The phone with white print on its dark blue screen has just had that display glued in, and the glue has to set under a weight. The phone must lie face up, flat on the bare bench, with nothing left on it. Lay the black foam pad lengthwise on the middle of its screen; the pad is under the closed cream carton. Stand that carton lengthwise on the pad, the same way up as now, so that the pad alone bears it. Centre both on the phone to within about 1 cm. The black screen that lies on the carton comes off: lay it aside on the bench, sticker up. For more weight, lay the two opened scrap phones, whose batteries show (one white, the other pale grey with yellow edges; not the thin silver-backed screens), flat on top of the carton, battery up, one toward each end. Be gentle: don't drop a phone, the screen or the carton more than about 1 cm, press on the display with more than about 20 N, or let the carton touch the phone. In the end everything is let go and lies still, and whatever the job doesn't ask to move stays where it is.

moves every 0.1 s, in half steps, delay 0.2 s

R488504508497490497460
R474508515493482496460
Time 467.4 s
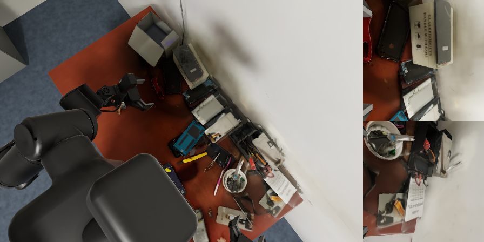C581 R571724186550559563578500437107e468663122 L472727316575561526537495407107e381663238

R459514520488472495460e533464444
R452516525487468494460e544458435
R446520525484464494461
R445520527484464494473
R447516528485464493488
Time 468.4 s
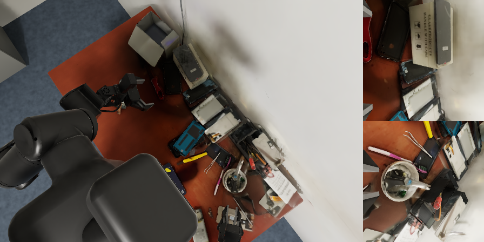C581 R552730197524569568597480486028e482654107 L472727316575561526537495407107e381663238

R450514530487464491500
R450512530488464492500
R450512530487464494500
R451512532488464492500
R451510532488464492500
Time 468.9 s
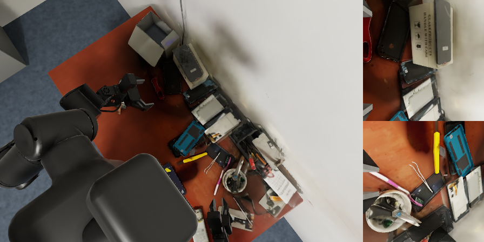C581 R539734204508576564595474519028e493653104 L472727316575561526537495407107e381663238

R450512530487464491500
R453510533487464491500
R453510533488464492500
R454510534488464492500
R453510533488464492500
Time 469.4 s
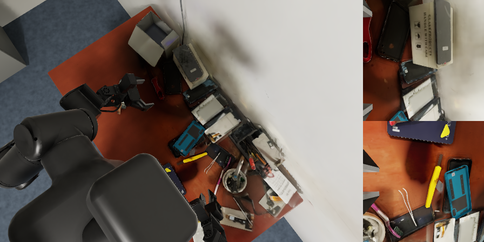C581 R527738210495584554581472551028e505657106 L472727316575561526537495407107e381663238

R454512532488464492500
R455514530488464492500
R454512532488466492500
R453510533488466492500
R451512535488466492500
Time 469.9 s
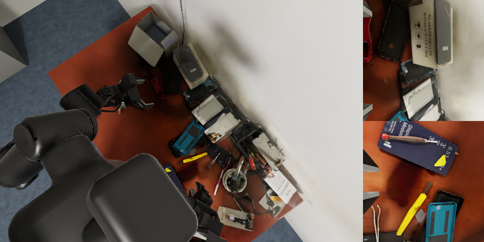C581 R516742216486591540559475577028e512666114 L472727316575561526537495407107e381663238

R454512534488466492500
R454512534488464492500
R454512534488464492500
R454512534488466492500
R454512534488466492500
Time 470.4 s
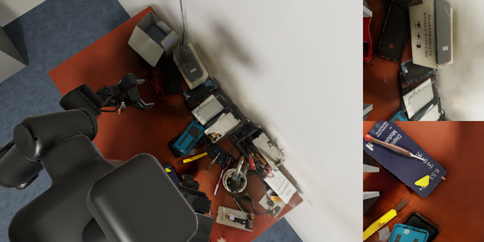C581 R504745223483596523530483594028e514676126 L472727316575561526537495407107e381663238

R456512533489466491500
R461510530491468492500
R473506522493478496500
R480506520494484495500
R481506515494484495500
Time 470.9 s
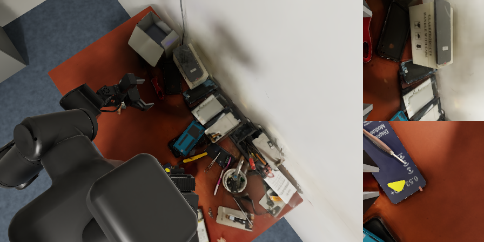C581 R493748229485599508501492600028e513684141 L472727316575561526537495407107e381663238

R477504514494484498500
R485504511495488496500
R491502508498494499500
R492502506498494499500
R492504506498494499500
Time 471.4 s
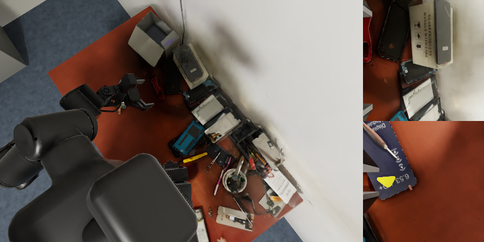C581 R489749232488599501489497599028e513686148 L472727316575561526537495407107e381663238

R491502508497492497500e511504520
R491502508497492497500e513504522
R491502511498492499500
R493502505
R496500502
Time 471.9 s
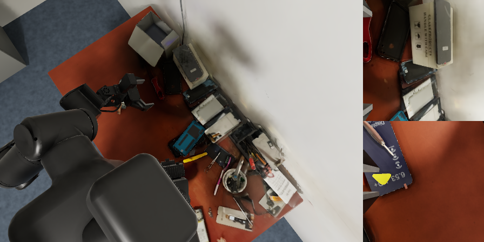C581 R487750233489599499484499599028e514687152 L472727316575561526537495407107e381663238

hold
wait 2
R495512496498498499500
R492520493
R491522492
R491516492500498500500
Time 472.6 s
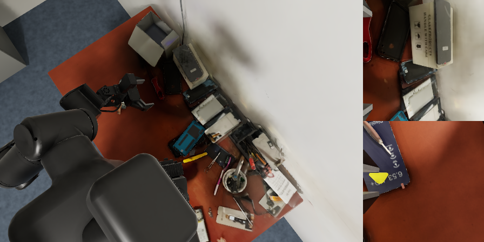C581 R486751233490599498482500598028e514687153 L472727316575561526537495407107e381663238

R495510493
R497510495
R497512495
R497514495
R497514495e509498502
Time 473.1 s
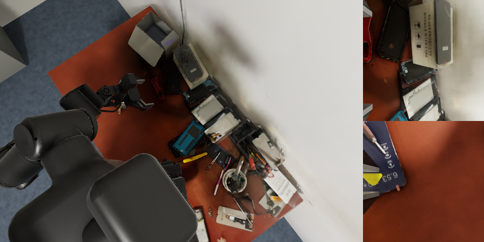C581 R485755233490599498481500598028e514687152 L472727316575561526537495407107e381663238

R497514495e510498504
R501508496
R503504497
hold
hold
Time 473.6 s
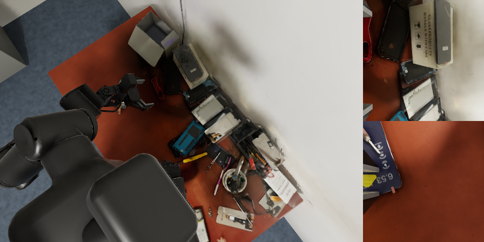C581 R484757232490599498481500598028e515687153 L472727316575561526537495407107e381663238

hold
R503504497500498500500
R503504497
R501504498
hold
R500504500
hold
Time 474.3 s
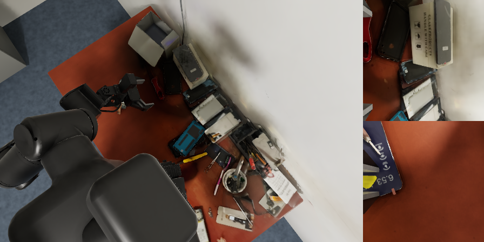C581 R484758231490599498480500598028e515687153 L472727316575561526537495407107e381663238

R500500500
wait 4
R500498500
R500498500500500500479
R500498500500500500479
R500500500500500500486
R500500500500500500491
R500500500500500500491
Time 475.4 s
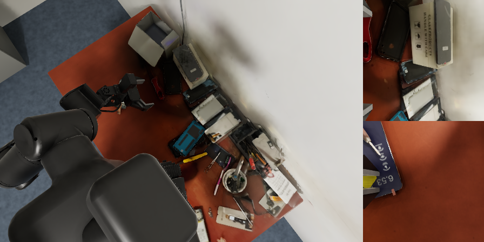C581 R484758232490599498480500598017e515687153 L472727316575561526537495407107e381663238

R500500500500500500491
R507492501
R513482501
R519474503
R520470504
R516480503
R507492504
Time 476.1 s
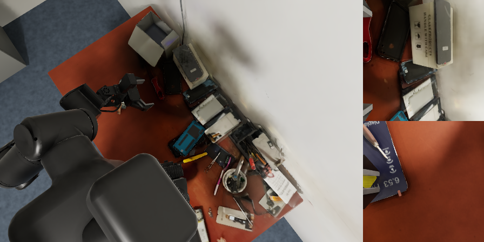C581 R486754231489599497480501598017e517687152 L472727316575561526537495407107e381663238

hold
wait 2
R520500499500510500490
R538502496500520500490
R559506490500528500490
R567508487500532500490
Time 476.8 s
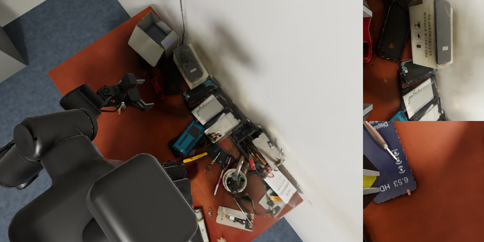C581 R490753232490599498484500599017e518686151 L472727316575561526537495407107e381663238

R549506489500524500490
R546506490500524500490
R552506492500528500490
R545506491498520499490
R524518494499510502490
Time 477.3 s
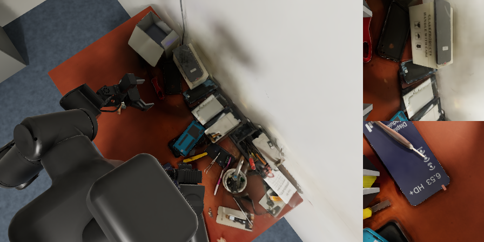C581 R504754230490599501508500600017e520685146 L472727316575561526537495407107e381663238

R515532495499508502490
R511524494500506500490
R501510498
R496504499
R498504499500500500514
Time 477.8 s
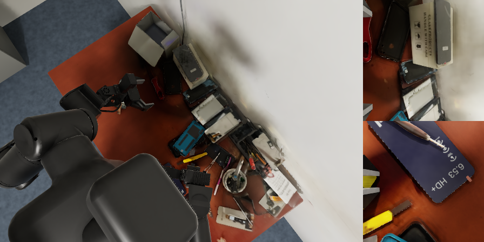C581 R510759229490599502516500599017e520684145 L472727316575561526537495407107e381663238

R498502499500500500511
R498502499499500502509
R497502500
R498500499
hold
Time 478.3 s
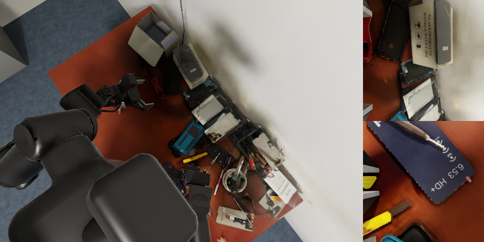C581 R510759228489599501517500599027e520684145 L472727316575561526537495407107e381663238

hold
R500484500
R499470502
R500464500
R501464498
R500478497
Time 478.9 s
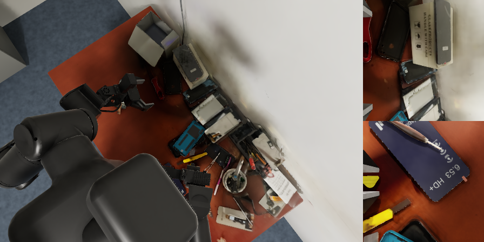C581 R510755229489599501517501599028e520684145 L472727316575561526537495407107e381663238

R500492500
R500502497
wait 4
R491500489502510501500
R480498480502520504500
R465494470503528508500
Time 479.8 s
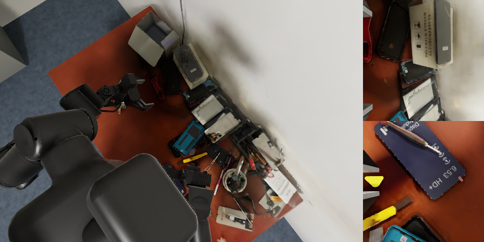C581 R510752229489599502518500598028e520683143 L472727316575561526537495407107e381663238

R461494466505532512500
R458494460505534512500
R461494463504532511500
R468496472502520510500
R476498479502516507500
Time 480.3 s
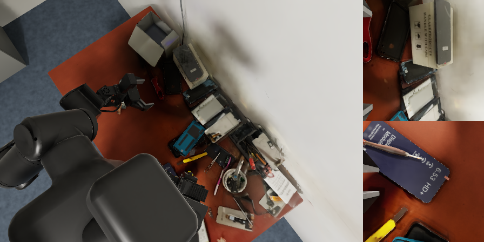C581 R502750222484598510543498590028e511681134 L472727316575561526537495407107e381663238

R482496481502518504500
R480496483502516504500
R485496487502512504500
R488498490502510504500
R492498493
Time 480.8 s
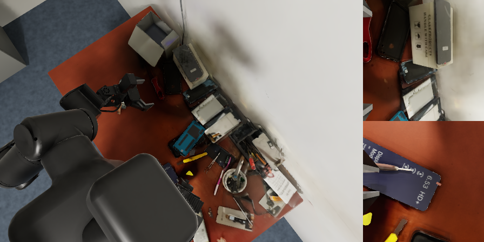C581 R497750217481597514557499582028e504678128 L472727316575561526537495407107e381663238

R492498493500504503500
R492498493500506503500
R491498492503508503500
R491496492503508503500
R494498492
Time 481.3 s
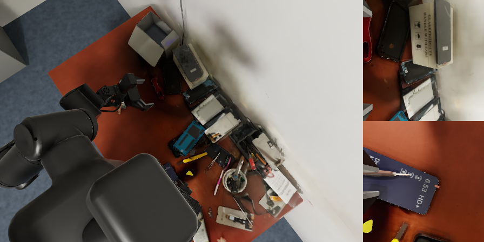C581 R495750215479596516561500579028e502677126 L472727316575561526537495407107e381663238

hold
hold
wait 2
R490514499
R480530499500502500500
R479536497
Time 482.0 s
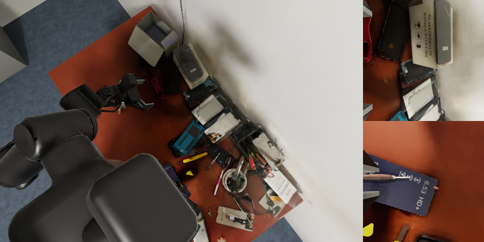C581 R494750214479596518564499577028e500676124 L472727316575561526537495407107e381663238

R483532501
R493520502
R497508503
R499502504502500501472
R499500504502500501472
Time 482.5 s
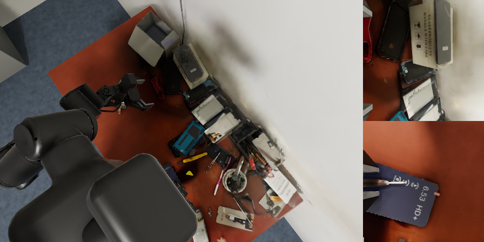C581 R491756213479596517564500577028e498676125 L472727316575561526537495407107e381663238

R500500503500500500483
R500500503500500500489
R500500503500500500489
R500500503500500500489
R506492502
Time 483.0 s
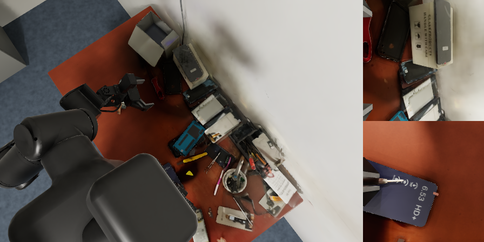C581 R491756214479596518564500577012e499676125 L472727316575561526537495407107e381663238

R513482501
R520474501
R524472500
R517482502
R509494502
hold
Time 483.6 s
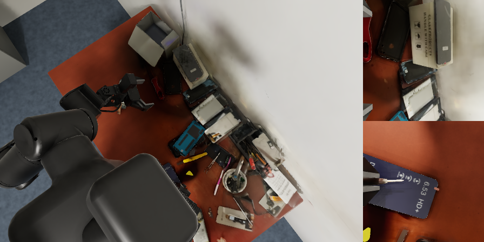C581 R494752214478596518564500577012e500676124 L472727316575561526537495407107e381663238

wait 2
R525502495500502500490
R548506491500504500490
R573506489500506497490
R577506490500506497490
R572506491500506497490
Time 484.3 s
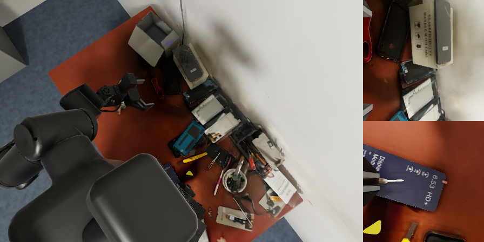C581 R500752213478596518566501575012e503675124 L472727316575561526537495407107e381663238

R570508489500506497490
R573510486500506500490
R563508488501506498490
R542520494
R518532497
